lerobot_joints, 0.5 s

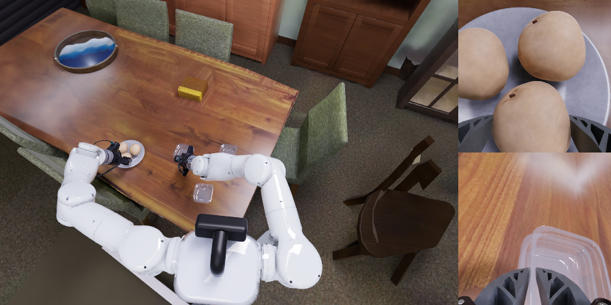R joints 2 -105 -49 -67 91 8 -12, 511 261 64, 47 57 -67, 87 -16 47, 3. L joints 5 -22 36 -49 -80 20 -37, 503 557 40, 47 -14 -87, -27 -96 0, 54. Camera -101 -21 1208, 51 3 -86, 8 -100 1
{"right_j1.pos": 2.1, "right_j2.pos": -104.6, "right_j3.pos": -48.6, "right_j4.pos": -66.7, "right_j5.pos": 91.2, "right_j6.pos": 8.5, "right_j7.pos": -11.9, "right_grip.pos": 4, "left_j1.pos": 4.6, "left_j2.pos": -21.7, "left_j3.pos": 36.5, "left_j4.pos": -49.2, "left_j5.pos": -79.5, "left_j6.pos": 19.5, "left_j7.pos": -37.0, "left_grip.pos": 65}

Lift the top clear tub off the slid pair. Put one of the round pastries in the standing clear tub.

{"right_j1.pos": 3.9, "right_j2.pos": -102.1, "right_j3.pos": -44.5, "right_j4.pos": -69.5, "right_j5.pos": 89.2, "right_j6.pos": 11.6, "right_j7.pos": -11.8, "right_grip.pos": 0, "left_j1.pos": -1.0, "left_j2.pos": -18.7, "left_j3.pos": 36.4, "left_j4.pos": -53.1, "left_j5.pos": -76.0, "left_j6.pos": 23.4, "left_j7.pos": -37.6, "left_grip.pos": 64}
